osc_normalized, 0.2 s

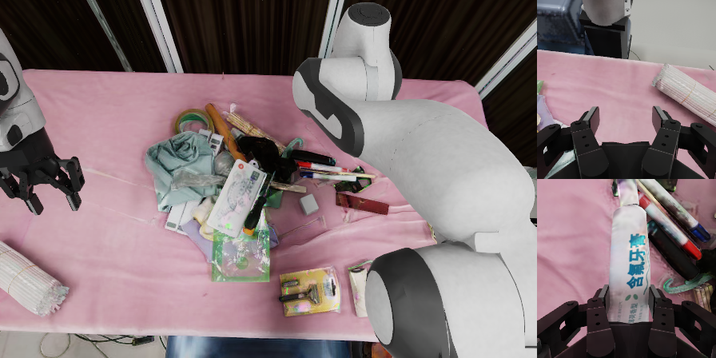R 725 -126 98, 0 1 -100, -62 79 1, 41. L 407 409 233, -56 -12 -82, -20 98 0, 59. Camera 252 5 859, 36 2 -93, 8 -100 1

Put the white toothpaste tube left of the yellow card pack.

[0.000, 0.002, 0.000, 0.000, 0.000, 0.000, 0.98, 0.000, 0.000, 0.000, 0.000, 0.000, 0.000, -0.40]
